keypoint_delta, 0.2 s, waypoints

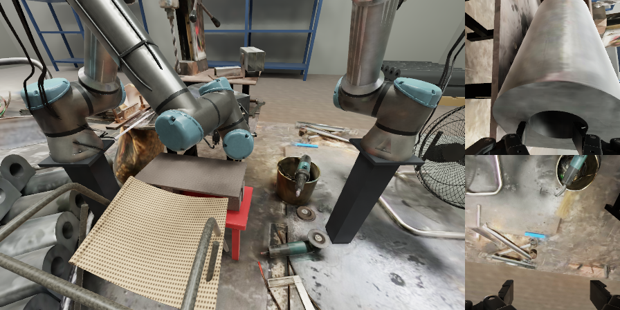R 600 -67 934, 0 87 50, -100 0 1, 88. L 18 299 681, 2 22 98, 7 -97 22, 56. Camera 368, 0 56 83, 100 0 0

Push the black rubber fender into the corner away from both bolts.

L518498511487495501488504498
